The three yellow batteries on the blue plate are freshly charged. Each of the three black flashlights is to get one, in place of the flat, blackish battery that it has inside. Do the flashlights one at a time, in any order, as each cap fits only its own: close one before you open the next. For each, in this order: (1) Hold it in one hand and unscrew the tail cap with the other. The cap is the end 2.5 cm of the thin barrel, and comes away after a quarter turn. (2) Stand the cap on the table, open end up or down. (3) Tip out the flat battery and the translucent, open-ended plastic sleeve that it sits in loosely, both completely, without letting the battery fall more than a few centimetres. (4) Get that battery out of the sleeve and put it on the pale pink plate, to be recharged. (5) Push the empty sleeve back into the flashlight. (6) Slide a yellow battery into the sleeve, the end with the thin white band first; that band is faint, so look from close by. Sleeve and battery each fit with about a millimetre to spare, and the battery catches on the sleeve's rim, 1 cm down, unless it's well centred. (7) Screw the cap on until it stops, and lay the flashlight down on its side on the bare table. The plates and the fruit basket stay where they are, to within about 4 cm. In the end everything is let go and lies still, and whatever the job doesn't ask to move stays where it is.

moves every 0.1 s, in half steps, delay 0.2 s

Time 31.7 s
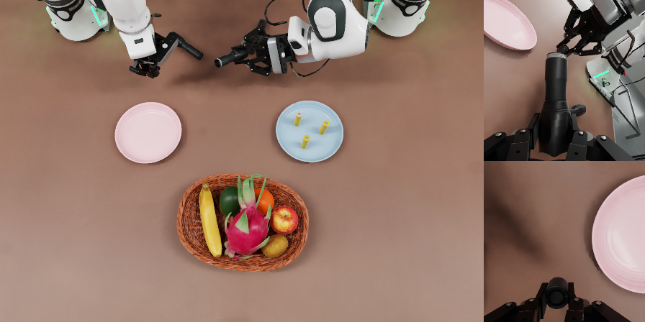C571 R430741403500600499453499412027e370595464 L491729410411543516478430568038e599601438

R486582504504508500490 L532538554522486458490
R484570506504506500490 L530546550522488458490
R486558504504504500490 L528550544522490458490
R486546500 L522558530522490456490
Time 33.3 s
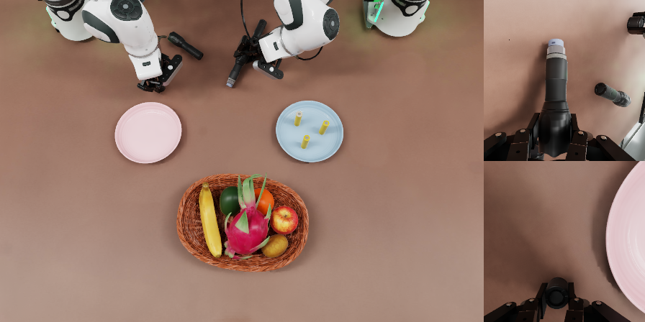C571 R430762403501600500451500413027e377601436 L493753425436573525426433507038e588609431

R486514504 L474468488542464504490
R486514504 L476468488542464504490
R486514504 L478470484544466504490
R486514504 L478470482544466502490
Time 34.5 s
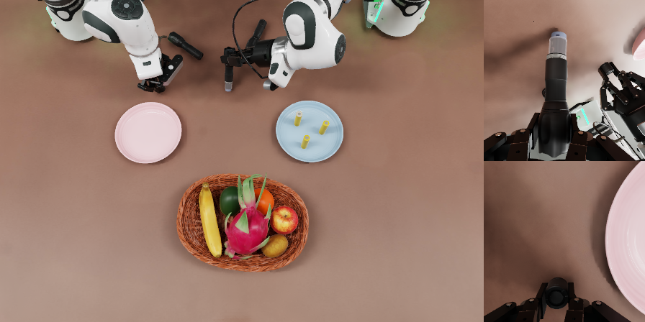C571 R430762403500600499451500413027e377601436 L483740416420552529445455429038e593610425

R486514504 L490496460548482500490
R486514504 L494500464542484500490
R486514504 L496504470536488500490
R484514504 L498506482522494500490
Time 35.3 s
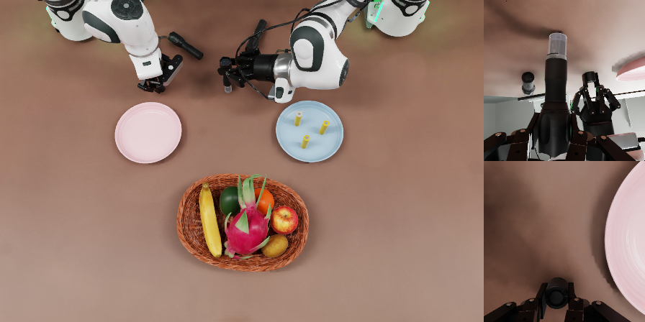C571 R430762403501600499450500413027e377601436 L481737406414540531461487409038e595614417

R484514506 L502508480520496502490
R484514506 L502508486514500500490
R484514506 L502508494508502500490
R484514506 L502506498
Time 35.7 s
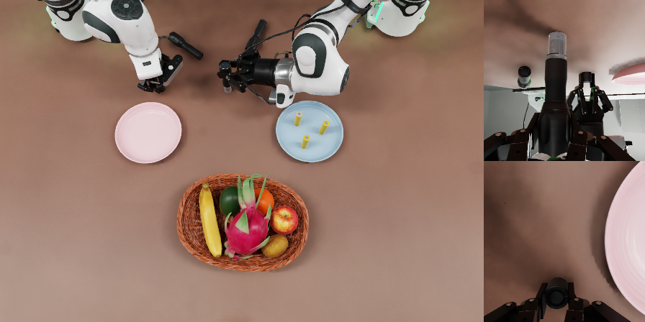C571 R430762403501600499450500413027e377601436 L480737403412537531465496406038e596616415

R484514506 L502504502
R484514506 L502504502
R484514506 L502504502
R484514506 L502504500
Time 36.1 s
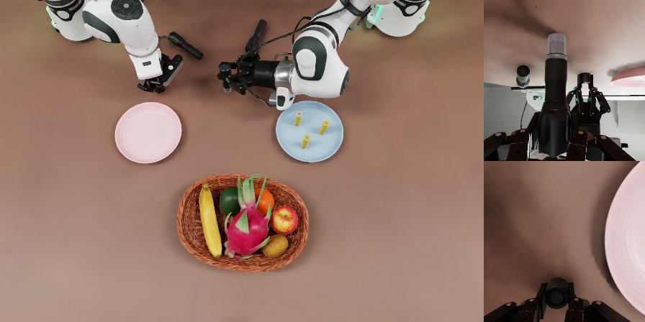C571 R430762403501600499450500413027e377601436 L480737403412536531466499406038e596617414

R484514506 L502504500
R484514506 L502504500
R484514506
R484514506
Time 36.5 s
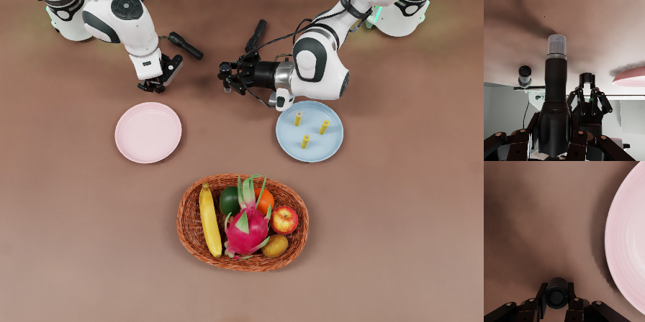C571 R430762403501600499450500413027e377601436 L481738403413536533464499407038e596617414

R484514506
R484514506
R484514506
R484514506
R484508506502504500531 L500484500
R484502506502504500531 L500468500
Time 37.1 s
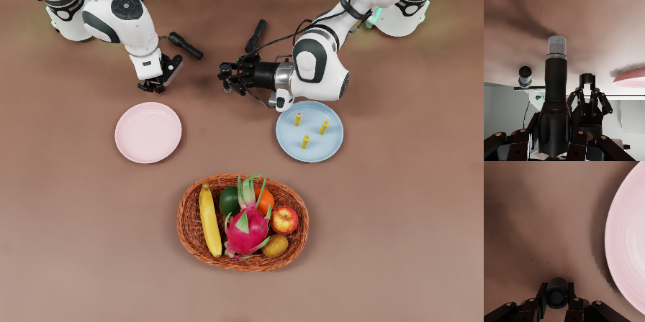C571 R430762403501600499450500413027e377601436 L481738403413536533464499407038e596617413

R484490506502504500531 L500454500
R484476504502504500521 L504442502
R484458504502504500507 L506434504
R480442502 L508430506
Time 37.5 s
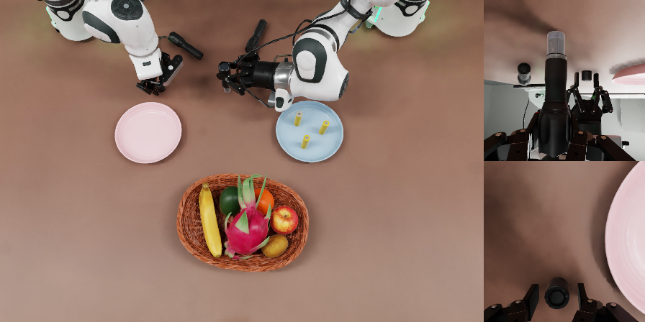C571 R430762403501600500450500414054e377601437 L480736402412535534464499407038e596616414

R474446498496500506500 L512432510
R468454496494500506500 L516434514
R466468496494500506500 L522428510488500500490
R466480500496500506500 L526420506480500504490
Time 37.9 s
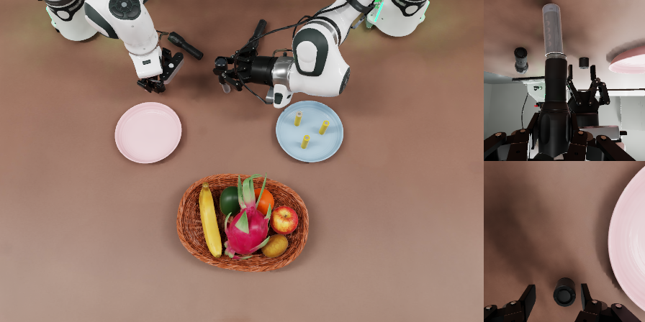C571 R432758404503600502449503414058e376599440 L478727401412534533464499407038e597612419

R464486502 L530430500466500508490
R464488504 L532444494456498512490
R470486500 L534460492448496516490
R480484496 L532470488446494518490
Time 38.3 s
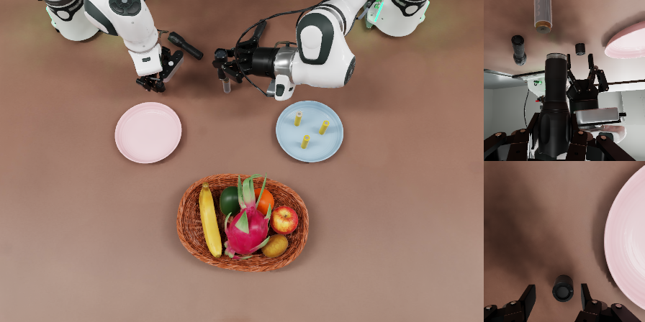C571 R431756403501600502449502414058e375598444 L479718400412535532462489408038e600607426

R490486494 L530476486444494518490
R498490494 L530476482444494518490
R502494496 L528476478442494518490
R504500500 L528474476442492518490
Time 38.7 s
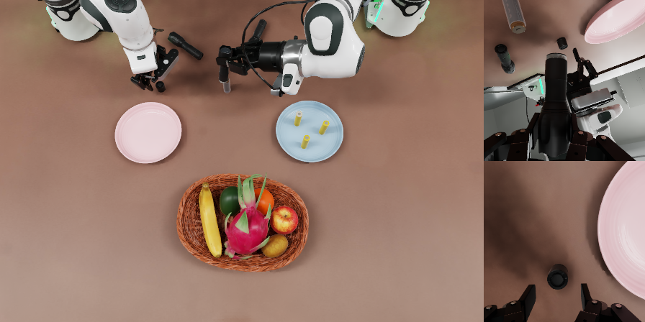C571 R428755404500600500449500414058e375597447 L482714399409534524464463414038e602603431

R506504500 L530474476444492520490
R504504502 L530472476444492520490
R522484502502512498500 L532472476444494520490
R540464500502526498500 L534474472442492520490
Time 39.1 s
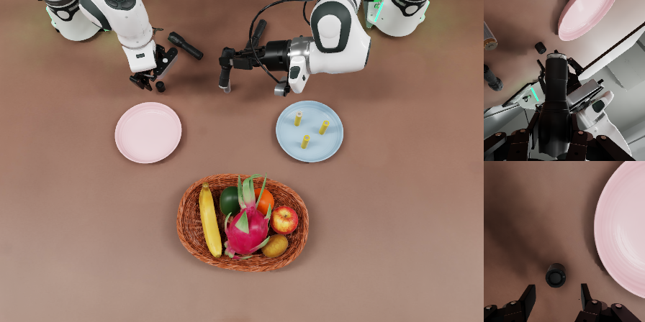C571 R427754403499600499449499414058e374597449 L484713396406530515469438428038e603602434

R562452498502538498500 L534474472442492520490
R578446494498546500500 L532474472442492520490
R586448496498550500500 L532474472444492518490
R588456498498554500500 L532474472444492518490
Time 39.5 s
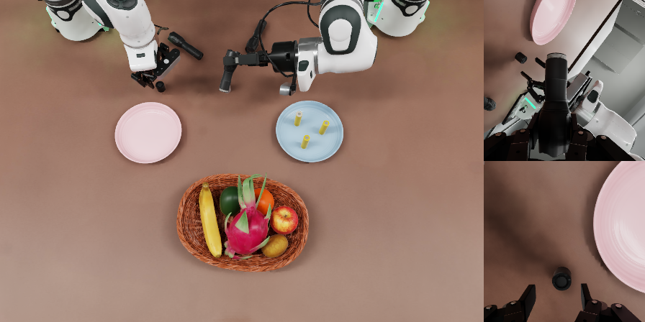C571 R432750403500600501439501421058e375596451 L486710392403522508477418447038e604601435

R586462496500554500500 L532474472444490518490
R586464494500554500500 L532474472444490520490
R586468492500554502500 L532476470444490520490
R588472490500554502500 L530478470444490520490
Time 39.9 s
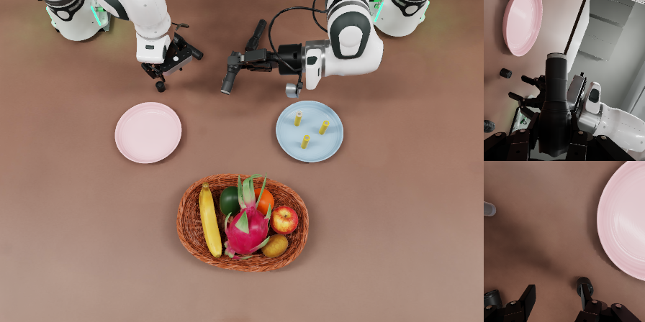C571 R443743404501600500420501440058e375596453 L489708389401514504486405471038e605601434

R590476490502552502500 L528482468444490518490
R594482490504552500500 L526486466444488520490
R594484488504552500500 L524490466444488520490
R596486486504554500500 L524492464446488520490
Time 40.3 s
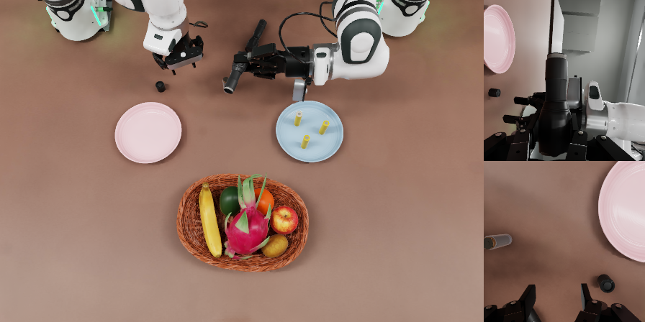C571 R454737404500600498407500464058e376596453 L492704386400504501496400498038e606602433

R594488484504554500500 L524494464446490520490
R594488482504554500500 L522494466446490520490
R594492480504554502500 L522494466444492518490
R594494478502554502500 L520496468444494518490
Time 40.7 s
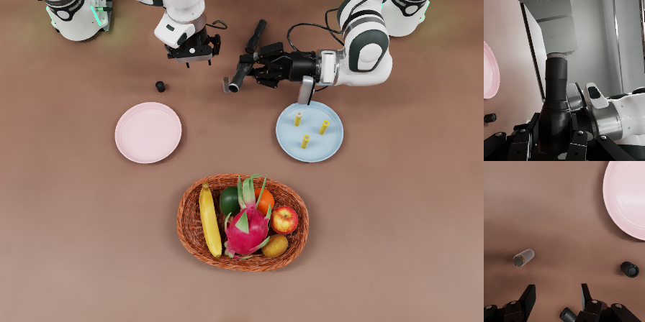C571 R466731404501600499401501490058e378598449 L495702383400493499506403524038e607603428

R588526478502548502500 L518494468444496518490
R578554476502540502500 L518494468444496518490
R556562476502528502500 L512500474458496512490
R538556476504516502500 L512500474458496512490
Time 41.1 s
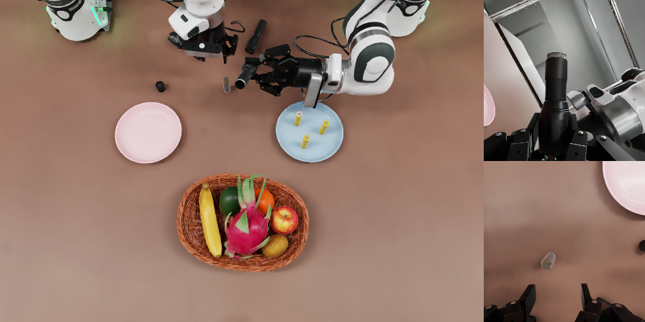C571 R477728405501600499401502515058e381600444 L498699379401483501515414549038e608606423

R526540474502510502500 L512496474454496514490
R520528472498506502500 L514492472448496516490
R516520474496504502500 L518494468446496518490
R514518478 L518496468444496520490
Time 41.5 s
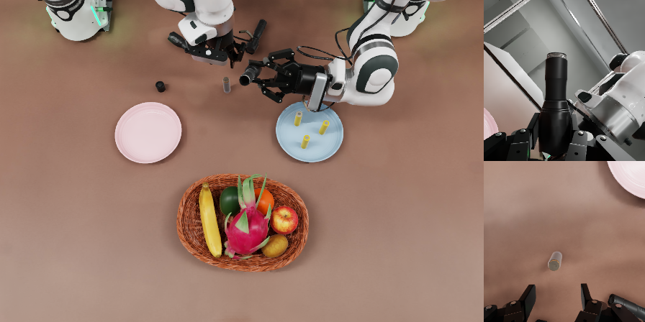C571 R481733405501600502403500523058e385603437 L500698377403477505521427565038e608609418

R512518482 L518496468444494520490
R510518488 L512500474460494514490
R506512492 L510500476462494514490
R504506496 L508498480462496512490
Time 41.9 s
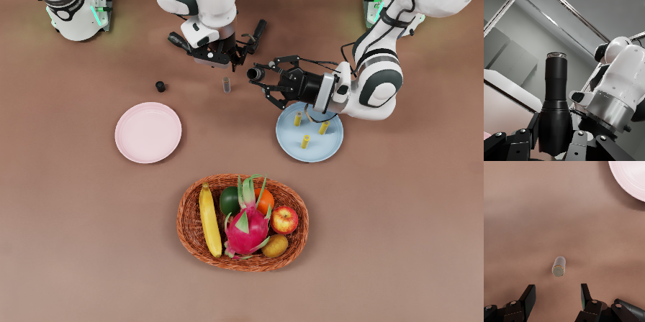C571 R482734402500600500403500524058e387604436 L503696373405470512526448581038e609613413

L510496480462496512490
R498494500 L510496478462496512490
R496492502 L512496476462494514490
R494494502 L512498476462494514490
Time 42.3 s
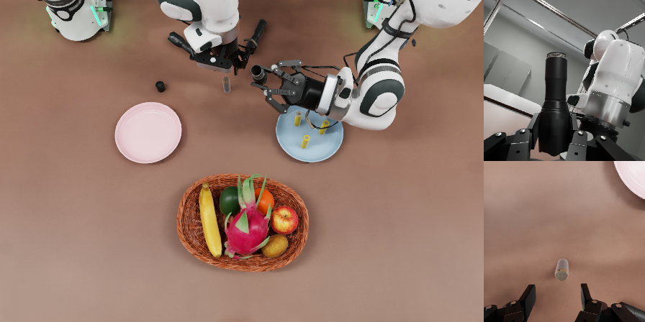C571 R484736401500600501403500524058e388606433 L504695371407467517529464588038e609616410

R494494502 L508500480470494512490
R494494502 L504504486480496508490
R494494500 L502504490488496504490
R494494500 L502504492490496504490
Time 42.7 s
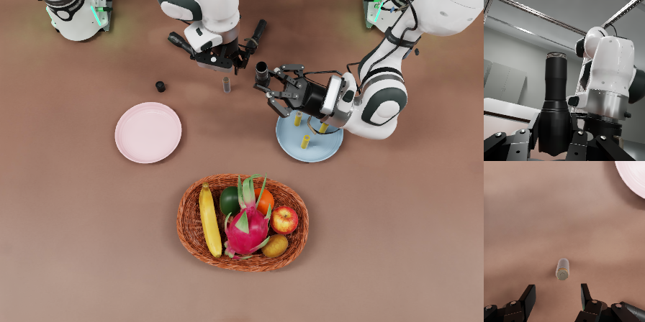C571 R484736402500600501403500524058e388606433 L505694369409465522530478593038e609618408

R494494500 L502502494492496502490
R494494500 L502502494492494502490
R494496502 L502504494494496502490
R494498502 L502504496
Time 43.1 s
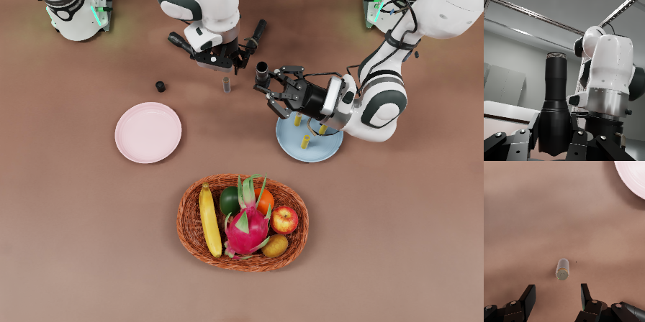C571 R484735401500600500403500524058e388606433 L505694369409465522530481593038e609619407

R494502504 L500502496
R496502504
R496504504
hold
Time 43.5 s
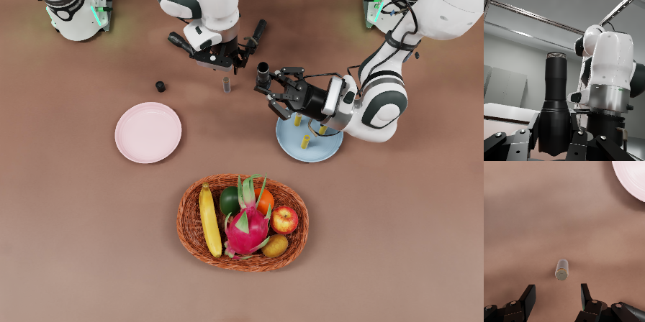C571 R483735401500600500403500524058e388605434 L506695368409465522529484594038e609619407

hold
hold
hold
hold
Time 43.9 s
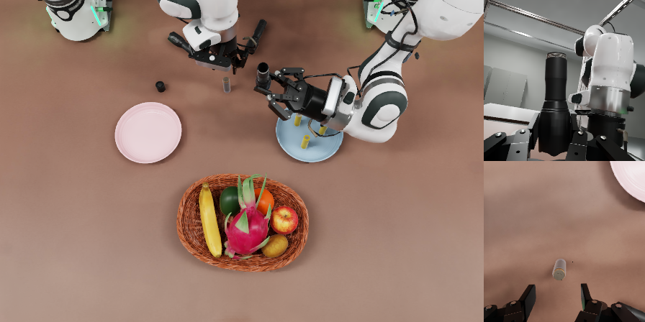C571 R483735402499600500403499524058e388605434 L506695368409465522529484594038e609619407

hold
R502520498
R502536498
R500546496
R502552494
R508554494
R512552496
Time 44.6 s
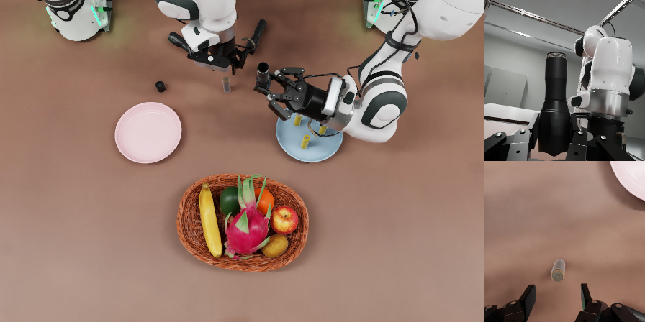C571 R482737402500600499403500524058e388605434 L506695368409465522529484594038e609619407

R514542496
R514538496
R514536494
R514538494
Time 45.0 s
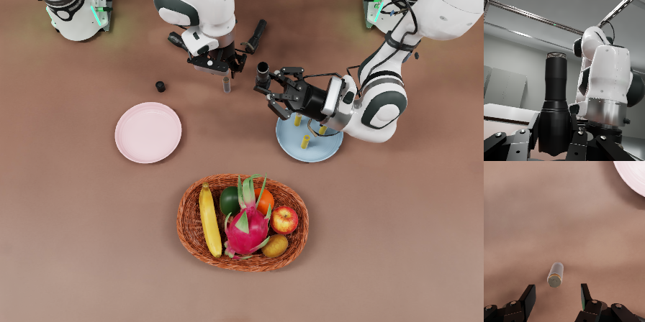C571 R481742402500600499403500525058e389607432 L506695368409465522529484594038e609619407

R512540494
R512538496
R512534496
R512528496
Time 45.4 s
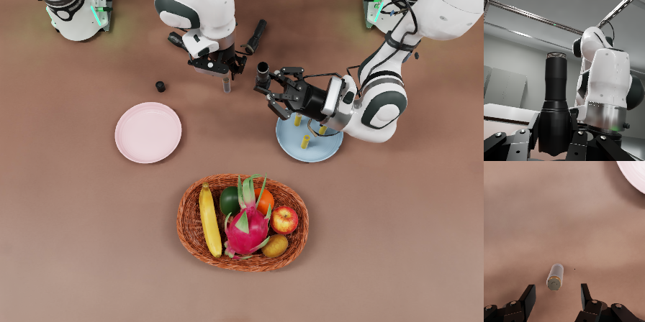C571 R481744402500600499403500525058e390607431 L506695368409465522529484594038e609619407

R512524494
R512522494
R512522494
R512520494
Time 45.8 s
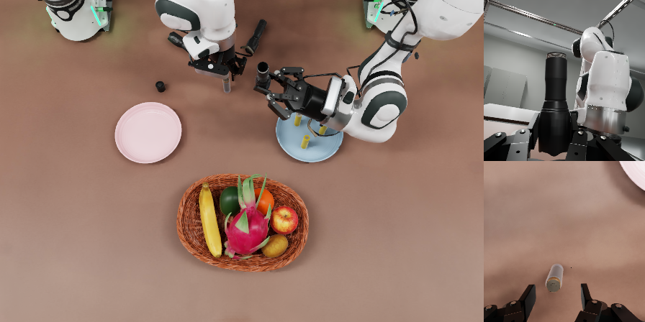C571 R481745402500600500403500524058e390608430 L506695368409465522529484594038e609619407

R514514496
R512506496
R510500496
R504496498
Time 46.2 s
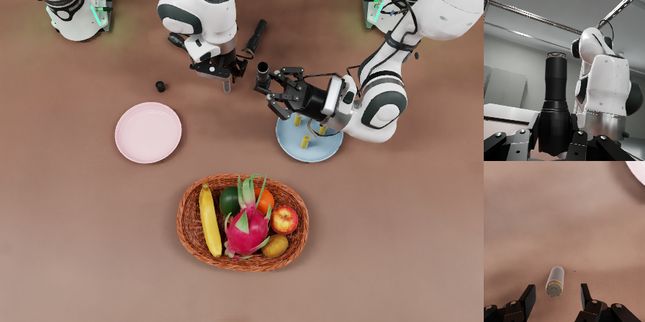C571 R482748402500600500403500524058e392610429 L506695368409465522529484594038e609619407

R498494498
R494496500
R492496502
R492496502
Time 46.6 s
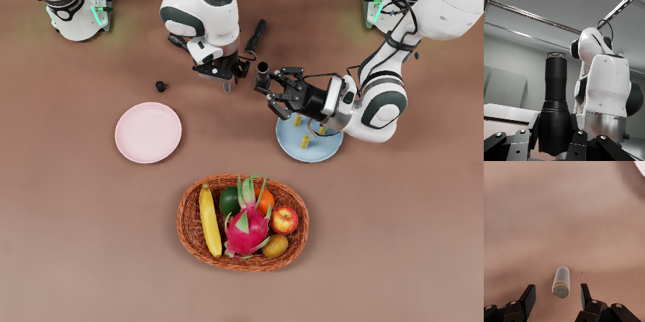C571 R484748401500600500403500524058e392611427 L506695368409465522529484594038e609619407

R492496502
R494496500
R494496500
R496496500
R496496500
R496496500498500500470
R496496500498500500470
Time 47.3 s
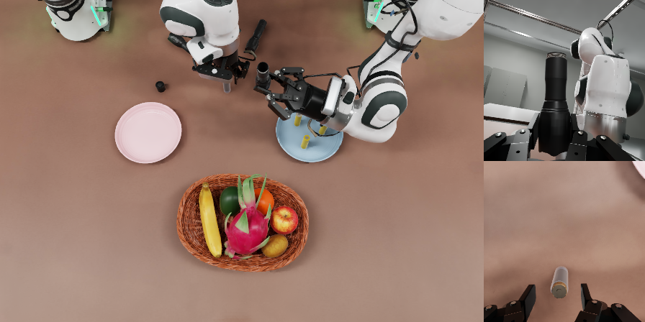C571 R483748401500600500403500524058e392611428 L506695368409465522529484594038e609619407

R496496500500500500472
R496496500500500500489
R496496502
R496498502
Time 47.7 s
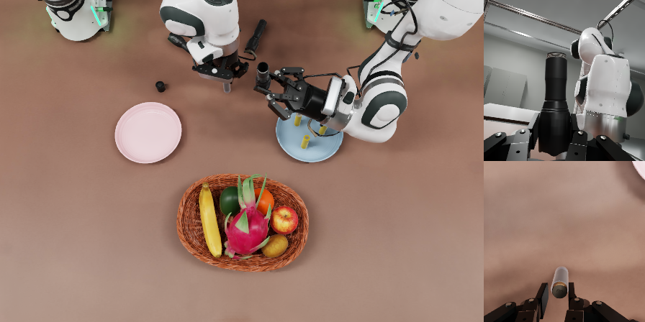C571 R483748401500600500403500524028e392610428 L506695368409465522529484594038e609619407

R496500502
R496500504
R498502502
hold
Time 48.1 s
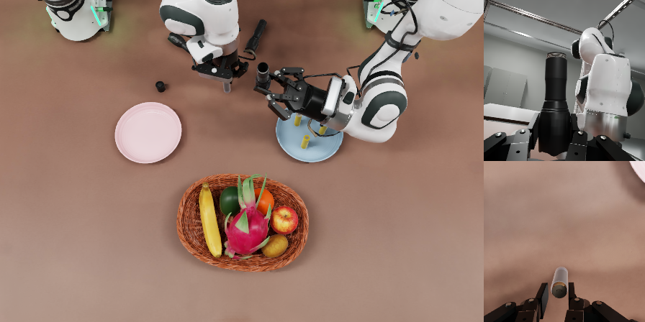C571 R483747401500600500403500524028e392610428 L506695368409465522529483594038e609619407

hold
R502500500500502498472
R502500500500502498472
R502500500500502498474
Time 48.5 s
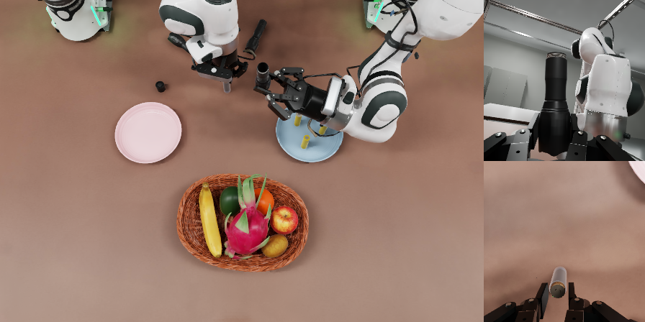C571 R483748401499600500403499524027e392610428 L505695368409465522529483594038e609619407

R502500500500502498482
R502500500500500498482
R502500500500500498482
hold
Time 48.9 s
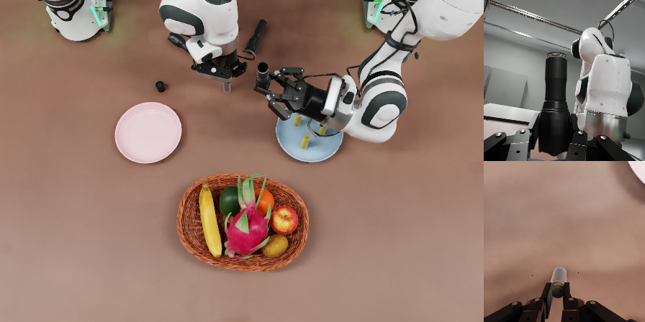C571 R483748401499600500403500524018e392610428 L505695368409465522529483594038e609619407

hold
hold
hold
hold
